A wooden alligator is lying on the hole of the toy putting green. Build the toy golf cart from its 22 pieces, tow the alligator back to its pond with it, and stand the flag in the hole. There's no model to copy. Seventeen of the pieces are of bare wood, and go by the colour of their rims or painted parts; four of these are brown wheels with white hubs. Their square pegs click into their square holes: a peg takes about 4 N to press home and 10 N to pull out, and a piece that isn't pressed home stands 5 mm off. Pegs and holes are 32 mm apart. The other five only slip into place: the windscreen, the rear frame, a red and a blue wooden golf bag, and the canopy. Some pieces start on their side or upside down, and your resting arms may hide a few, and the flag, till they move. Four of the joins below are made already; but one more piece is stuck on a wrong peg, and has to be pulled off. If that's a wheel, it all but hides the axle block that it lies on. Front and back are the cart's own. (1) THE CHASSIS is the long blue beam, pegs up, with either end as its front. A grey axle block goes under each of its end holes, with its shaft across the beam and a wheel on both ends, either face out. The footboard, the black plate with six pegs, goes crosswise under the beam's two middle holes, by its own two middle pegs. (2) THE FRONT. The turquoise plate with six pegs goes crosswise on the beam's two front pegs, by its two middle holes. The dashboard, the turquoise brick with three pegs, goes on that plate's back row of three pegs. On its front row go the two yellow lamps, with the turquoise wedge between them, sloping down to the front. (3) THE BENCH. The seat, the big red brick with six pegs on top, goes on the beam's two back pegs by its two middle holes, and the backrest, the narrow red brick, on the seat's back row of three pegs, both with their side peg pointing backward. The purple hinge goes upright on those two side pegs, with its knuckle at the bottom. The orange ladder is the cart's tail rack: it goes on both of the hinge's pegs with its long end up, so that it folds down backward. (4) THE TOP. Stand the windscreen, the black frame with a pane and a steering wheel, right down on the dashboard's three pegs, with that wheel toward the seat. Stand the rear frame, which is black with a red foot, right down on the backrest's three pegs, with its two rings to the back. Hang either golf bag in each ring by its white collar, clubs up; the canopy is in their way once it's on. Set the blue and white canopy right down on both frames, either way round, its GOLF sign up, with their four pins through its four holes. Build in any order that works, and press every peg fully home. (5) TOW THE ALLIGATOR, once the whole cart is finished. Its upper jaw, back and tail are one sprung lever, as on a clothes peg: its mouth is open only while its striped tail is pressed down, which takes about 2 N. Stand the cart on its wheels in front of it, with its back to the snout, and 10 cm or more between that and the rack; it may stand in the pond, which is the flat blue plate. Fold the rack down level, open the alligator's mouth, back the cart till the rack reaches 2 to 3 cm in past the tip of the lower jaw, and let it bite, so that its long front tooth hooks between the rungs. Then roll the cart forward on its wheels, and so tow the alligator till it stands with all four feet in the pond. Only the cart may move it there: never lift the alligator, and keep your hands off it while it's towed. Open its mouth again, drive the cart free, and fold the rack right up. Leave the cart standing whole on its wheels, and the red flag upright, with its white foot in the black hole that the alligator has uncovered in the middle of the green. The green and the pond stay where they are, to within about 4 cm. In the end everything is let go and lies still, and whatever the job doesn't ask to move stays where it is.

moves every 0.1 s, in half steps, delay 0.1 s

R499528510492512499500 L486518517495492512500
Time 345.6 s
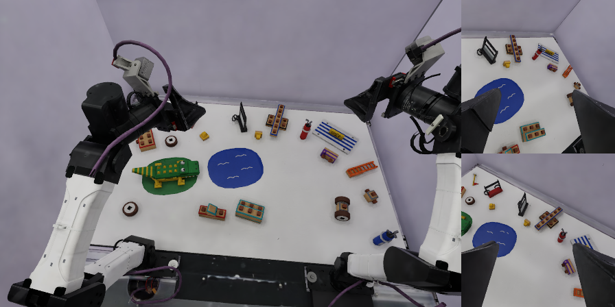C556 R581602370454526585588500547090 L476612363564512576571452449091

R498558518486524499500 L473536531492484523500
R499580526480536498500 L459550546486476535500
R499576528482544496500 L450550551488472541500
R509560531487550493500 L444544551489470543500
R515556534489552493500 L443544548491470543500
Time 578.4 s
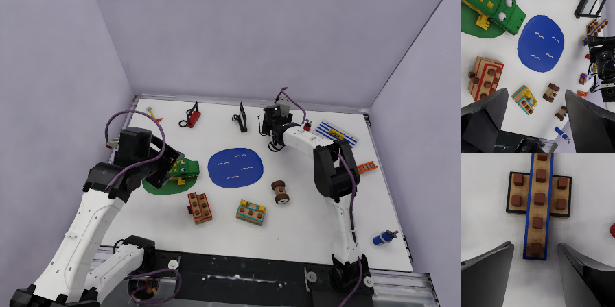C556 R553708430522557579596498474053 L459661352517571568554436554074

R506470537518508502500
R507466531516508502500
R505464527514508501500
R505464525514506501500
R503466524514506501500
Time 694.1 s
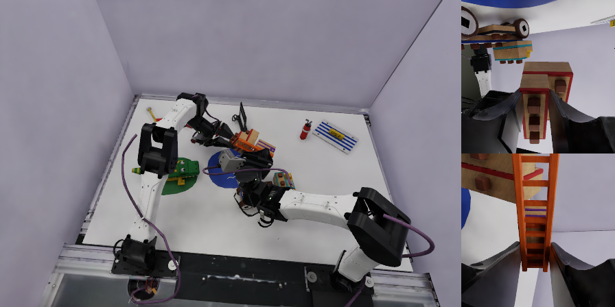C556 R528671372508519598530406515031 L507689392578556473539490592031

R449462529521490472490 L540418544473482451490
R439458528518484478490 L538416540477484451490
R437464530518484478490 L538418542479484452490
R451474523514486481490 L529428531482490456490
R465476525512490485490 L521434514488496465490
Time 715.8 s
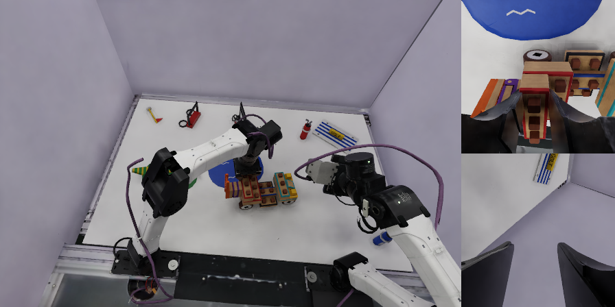C556 R590656346516566573516425565053 L514690358496596527599501512031

L500498496
hold
L500502496
L500502496
hold
hold
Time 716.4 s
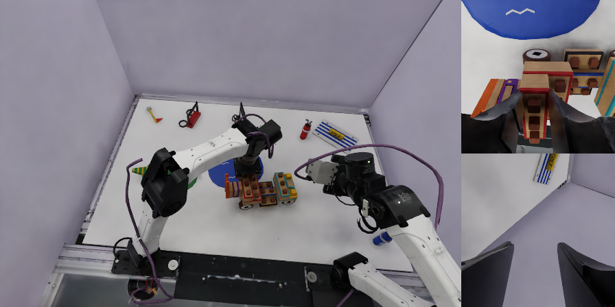C556 R590656346516566573516425565053 L514689357497596527599500512031

hold
hold
hold
L500500504496498502490
L499500510496498502490
L501500510
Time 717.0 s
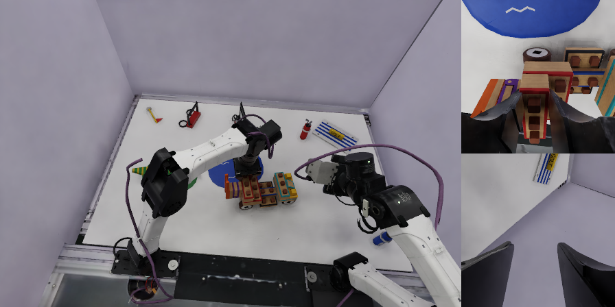C556 R590656346516566573516425565053 L514689357496597525599501512031

L503500512
L503506514
L503508512
L505506513
L505506513
L505508513
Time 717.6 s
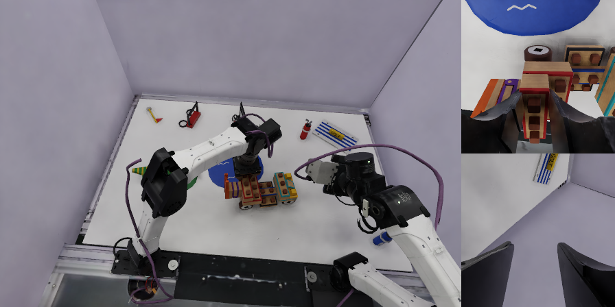C556 R590656346516566573516425565053 L514688357497597525599500513031

L503512508
L500514504
L500508500
hold
hold
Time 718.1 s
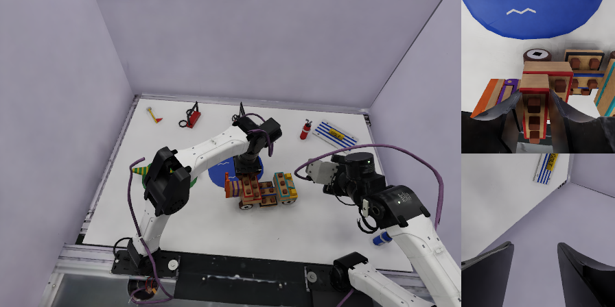C556 R590656346516566573516425565053 L514689358496597524599501513031

hold
L504500496
L507500495
L507500495
L507500495
L506500497
L506500497
L504500498
hold
L504500498
L506500499
L506500499
L506500499
L504500498
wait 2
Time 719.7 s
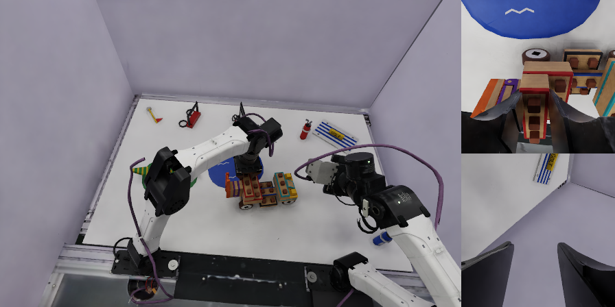C556 R590656346516566573516425565053 L515689358496597525599501513031

hold
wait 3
L498504500498502502490
L498508500
L498510500498502504490
L496512498
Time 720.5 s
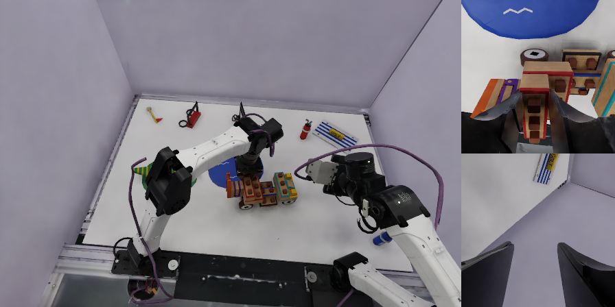C556 R590656346516566573516425565053 L515690358496597524599501513031

L496512500498502504490
L496510498
L496510498
L496510498
L496510498
L496510498
L496510498
L496510498
L496510498
L496510498
L496510498
L496510498
L498510498
L498510498
L498508498
L496502500
L498496500500500500490
L498490500
L498486500502500498490
L498486500
L498486500
L498486500
L498486500
L498486500
L498486500
L498486500
L498488500
L498488500
L498488500
L498488500
L498488500
L498488500
L500488500
L500488500
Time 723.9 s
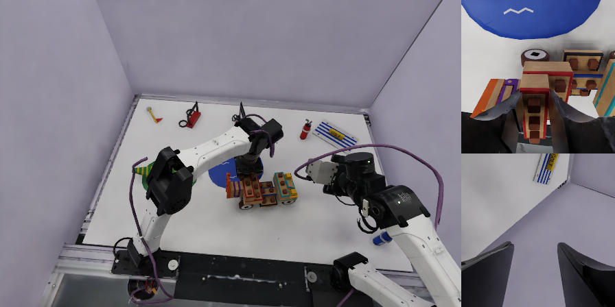C556 R590656346516566573516425565053 L515690358495597524599502513031

L502490502
L504492502
L504496502
L504500502
L504502502
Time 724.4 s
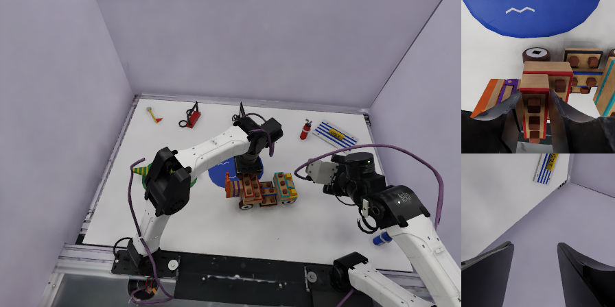C556 R590656346516566573516425565053 L515689358496597525599501513031

L504502502
L504502502
L504502502
L504502502
L504502502
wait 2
L500504504
L495504506500498498490
L493506505
L494506503
L494502501
L496498502
L496498502
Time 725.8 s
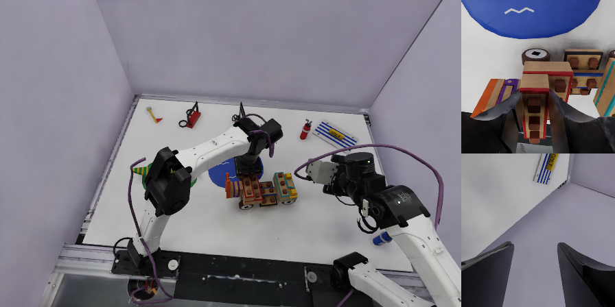C556 R590656346516566573516425565053 L515690358496597525599501513031

L496498502
L496498500
L496498500
L498496500
hold
hold
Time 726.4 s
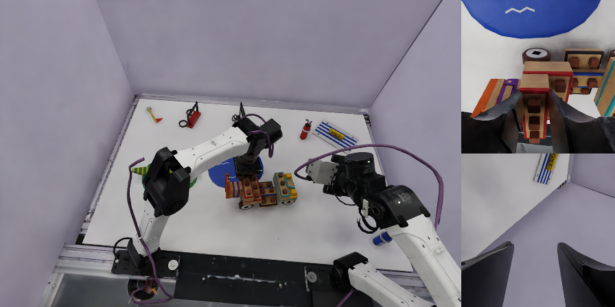C556 R590656346516566573516425565053 L515689358496597525599501513031

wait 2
L500504502
L500508502498500502490
L500510502
L500514500496500504490
L500516500
L500516500
L500516500
L500516500
L500516500
L500516500
L500516500
L500514500
L502510500
L500506500
hold
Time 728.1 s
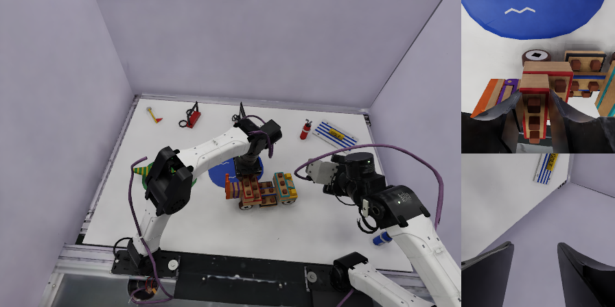C556 R590656346516566573516425565053 L515692358495597523599502513031

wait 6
L496508498500500504490
L492518497499500506490
L486532497497500510490
L481544494496500516490
L475558493494500519490
L469572491494500523490
L469572491494500523490
L469570491494500523490
L469562491494500521490
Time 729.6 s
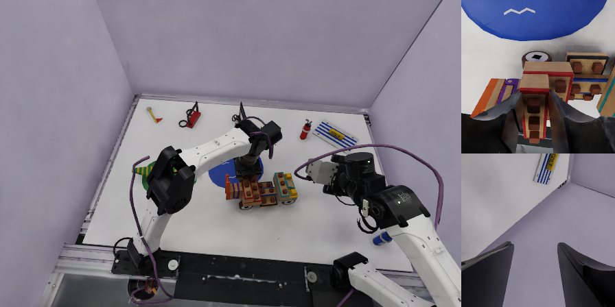C556 R590656346516566573516425565053 L515693358495597523599502513032

L469562491494500521490
L477544492496500516490
L485526494497500510490
L492510495500500504490
L498492496502500500490
L498498496
L496502496
L496502496
L496502496
L496502496
L496502496
L496502496
L496502498
L496502498
hold
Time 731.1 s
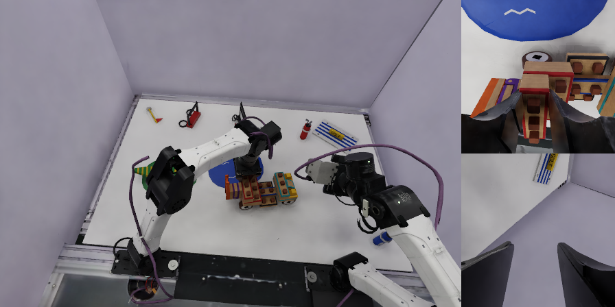C556 R590656346516566573516425565053 L514693358495597523599502513032

hold
hold
hold
hold
R486494503503506514531 L500502500500500500522
R469490505505514529531 L500502500498500500522
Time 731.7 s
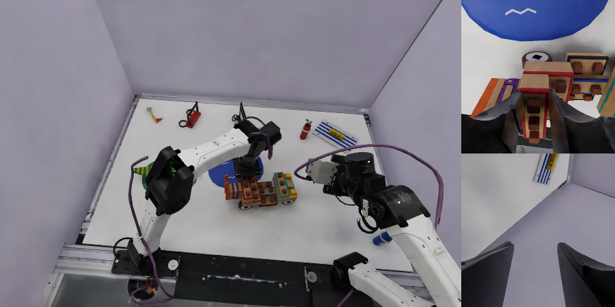C556 R590656346515566573516425565062 L514693358495597523599502513032

R457494508506520543521 L500502500498500500522
R451492509509524551500 L506498503
R453498507510528555500 L506474503
R447500507512528558500 L506450503
R449500511513526554500 L503422508500502496500
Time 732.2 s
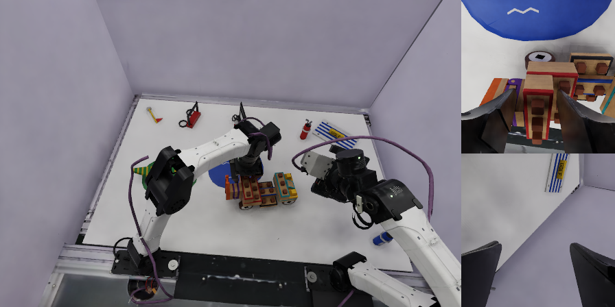C556 R583658346510568572537430561083 L514693358494597523599503513053

R450502513513524552500 L501408510
R456504514511522547500 L491410507498502500500
R457508512511520545500 L472426521500500496500
R457516512508520543500 L452446535505498492500
R457522512508518541500 L443456544507496487500
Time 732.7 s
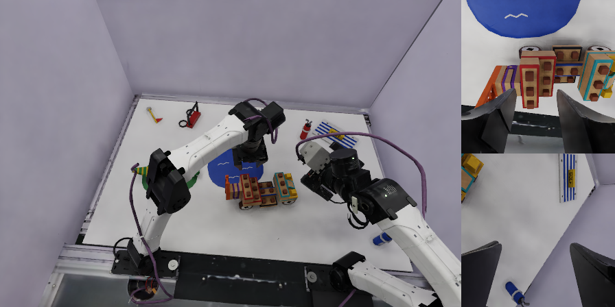C556 R575660348502565576563440550083 L514675362499596528599497514053

R459520512508518541500 L439442546514498479500
R459522512508518541500 L447424547523500468500
R459518512508518543500 L451420547528500465500
R467510511507514533500 L474440537521502470500
R467512511507514533500 L474446536523502472500
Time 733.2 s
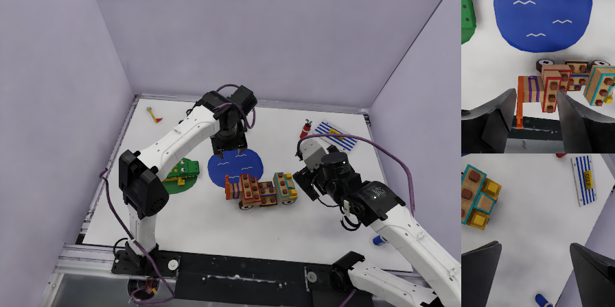C556 R569665349497564577578453541083 L499665369507592537597485519053

R465514512508514535500 L469454531523502472500
R461522512508516537500 L449452529525502470500
R469514511507514531500 L463448528523502474500
R467512513509514531500 L461442524529502473500
R468512515509516533500 L462452514531502475500
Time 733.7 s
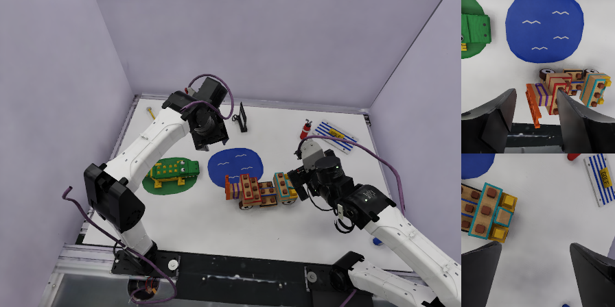C556 R564669349493561579587465534083 L487659373514587548594473521053

R465522512508518535500 L443464504529500475500
R475514511507516529500 L459460510526500479500
R472514513509516529500 L461458504530500479500
R472514515511518531500 L465472492530502481500
R468522517510520535500 L448488478528500483500
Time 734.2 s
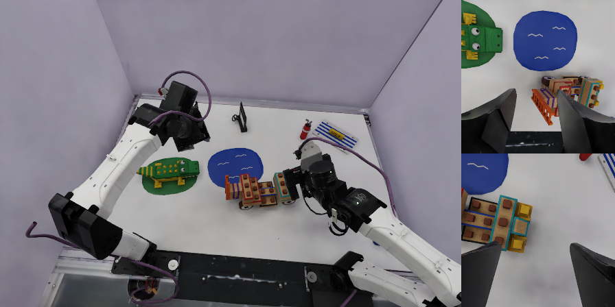C556 R559674350489558580594479528083 L476657368520580557590463521053

R476514516509518527500 L461480490524500484500
R476516518509518529500 L471478487526500487500
R474522517511520531500 L478492478523502488500
R472532515511520533500 L471512465519500492500
R476526514509516527500 L477502473517500492500
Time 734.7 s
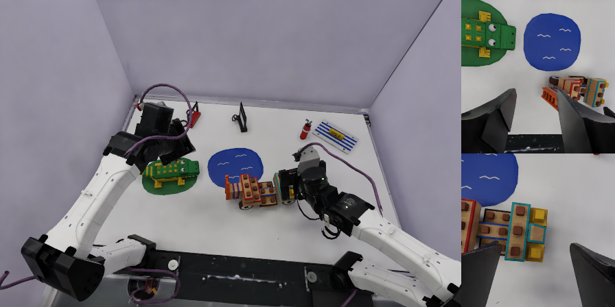C556 R554682350488556582598493520083 L465660359519574565588457523053

R484504516510514521500 L490494481515502493500
R492486517510510515500 L499496486511504495500
R497484514509508511500 L504506484504504498500
R499488510507506507500 L504506484
R501492506506506505500 L503504486502502498500
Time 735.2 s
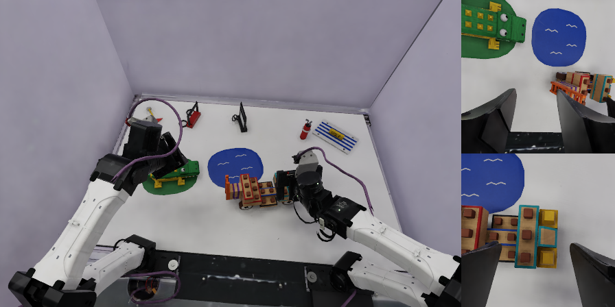C556 R552684352486553584599500516083 L461661353519571568587455522053

R503494506506504503500 L503506486
R504496504 L503506488500500500500
R502496502 L503506488
R502496502 L503506488
R500496500 L503508488498500498500
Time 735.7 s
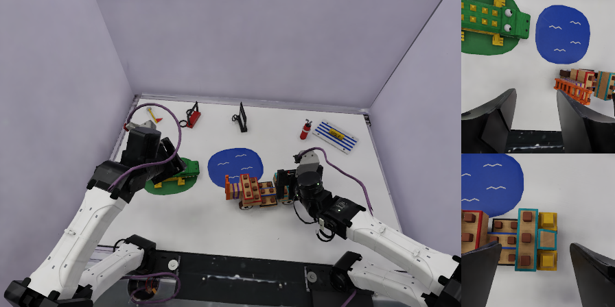C556 R552683352488551585599501514083 L460663349518571568587457522053

L505504492
L508502499
L508500503
L510498505
L510498505
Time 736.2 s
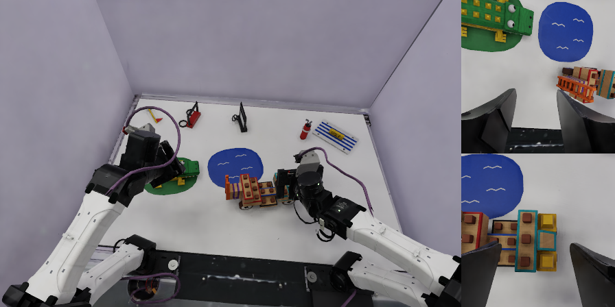C556 R552683352488551585599501514083 L460663348518572567587457523053

L510498505
L508498505
L508498505
L508498505
L506498505
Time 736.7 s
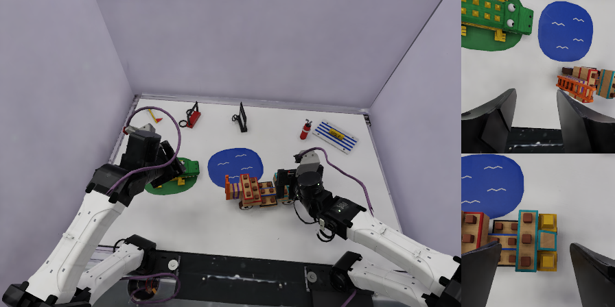C556 R552683352487551585599501514083 L460664348518572567587457523053

L506496505
L504494504
L504496504
L502496502
hold
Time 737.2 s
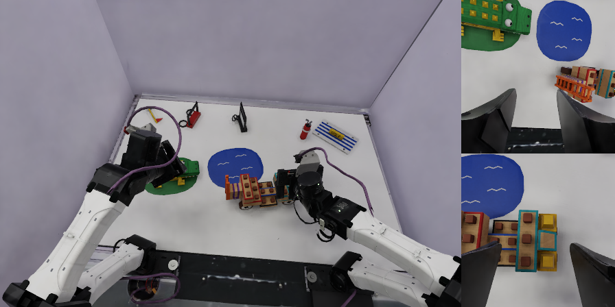C556 R552683352487551585599501514083 L461663348519572567587456522053

hold
hold
R499526508
R498548516
R498546516
R496542524
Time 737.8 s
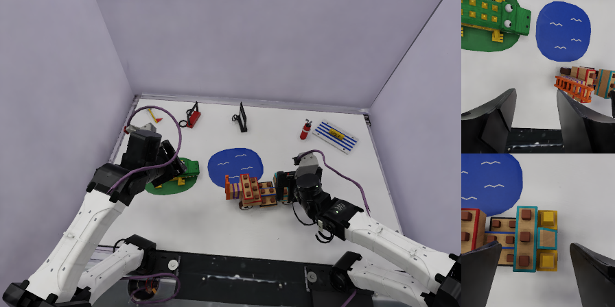C556 R552688352488552584599500514083 L461663349519571567587456522053

R491528527506500505500
R489528529506500505500
R490522523504498504500
R492514521506498505500
R492508521506498505500
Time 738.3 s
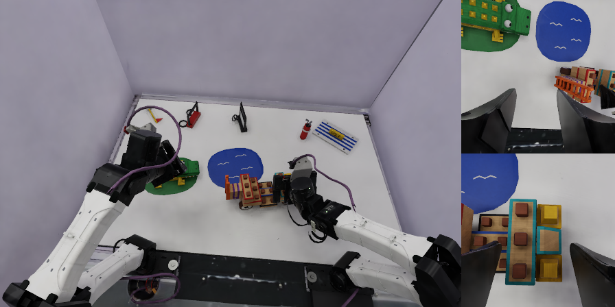C556 R552696354489553584599500512083 L461663349519571567587456522053

R492514519504496504500
R494516517
R494516515
R492514515
R492514515
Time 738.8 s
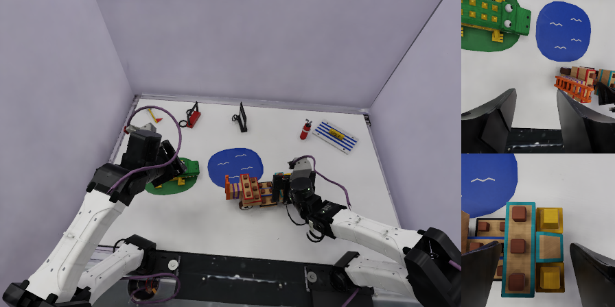C556 R552699356489552585599502512083 L461663349519571567587456522053

R495508514
R495504512
R495500510
R495502508
R497502506
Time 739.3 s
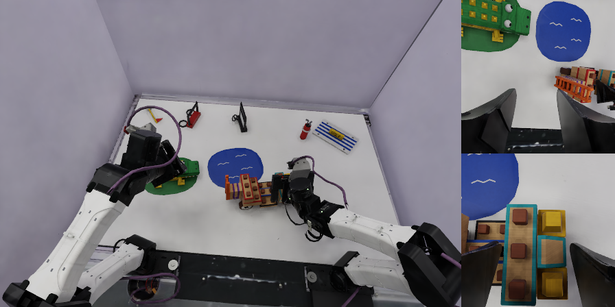C556 R551700357488551585599502512083 L461663349519571567587456522053

R497504506
R498502504
R498502504
hold
hold
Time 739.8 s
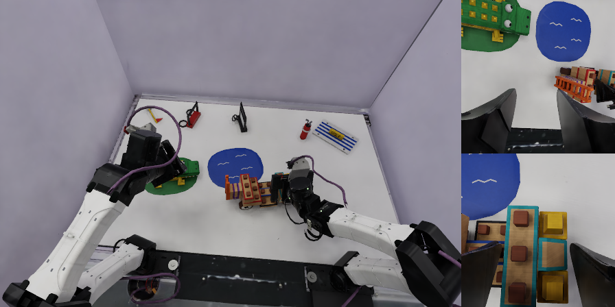C556 R551700358487551585599502514083 L461663349519571567587456522053

hold
hold
hold
R500498500500502500460
R500500500500502500460
R500500500500502500460
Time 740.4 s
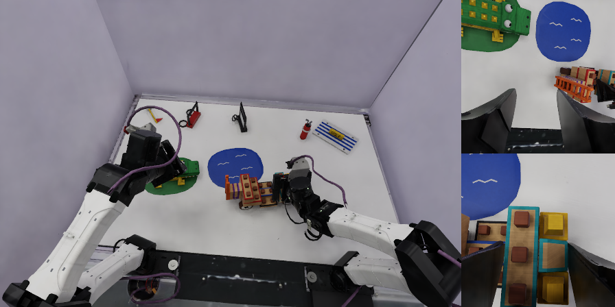C556 R551700358487551585599502514067 L461663349519571567587456522053

R500498500500502500460
R502498500500502500460
R502498500500502500460
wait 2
R502476500
R502452500
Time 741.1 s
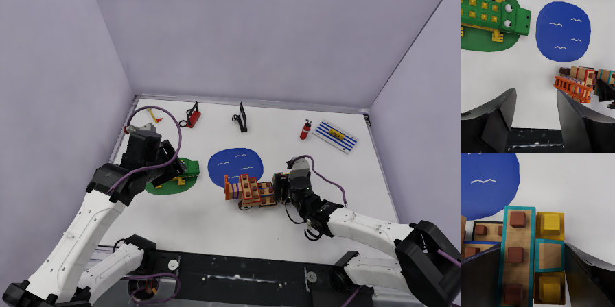C556 R551700358487551585599501514063 L461663349519571567587456522053

R502412500
R500376502
R494364534507500507490
R489356569517500514490
R481384601520498518490
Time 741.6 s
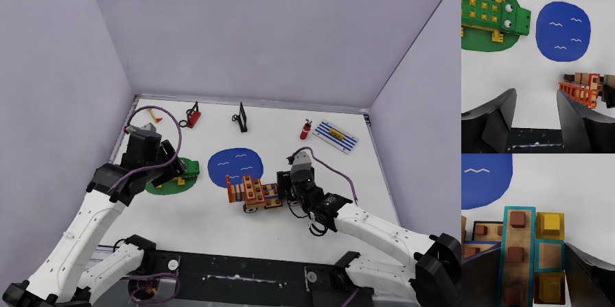C556 R555691357492560580599495514063 L461663349519571567587456522053

R480414615520496518490
R474440618518492518490
R466438595522490520490
R459420606530488523490
R452398594537490526490
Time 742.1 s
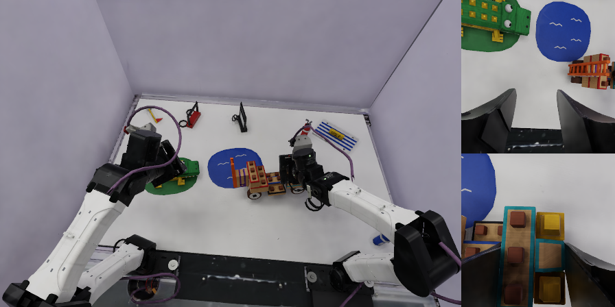C556 R559694368497566575599492511063 L461663349519571567587456522053

R451392585539490528490
R454396596539492526490
R462406615536492526490
R465408609536494524490
R466406593538494524490
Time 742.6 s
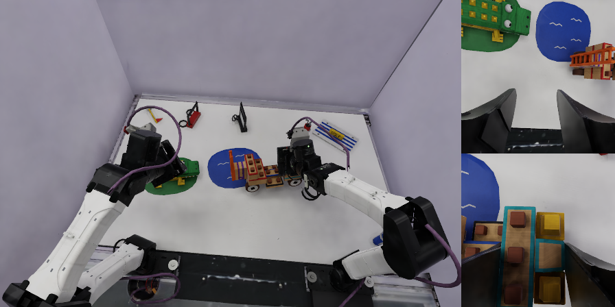C556 R557694379494566575599495512063 L461663349519571567587456522053

R464408595538492522490
R461414606538490522490
R459420620536490524490
R465416609538492524490
R467420585538494522490
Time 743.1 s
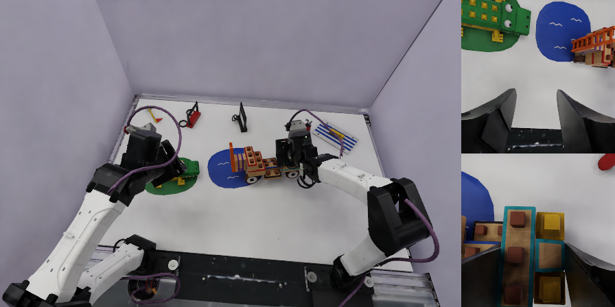C556 R557697388492566575599497513063 L461663349519571567587456522053

R467426567538494520490
R468434557536494520490
R470442553534494518490
R471446547532494517490
R472452541530494517490
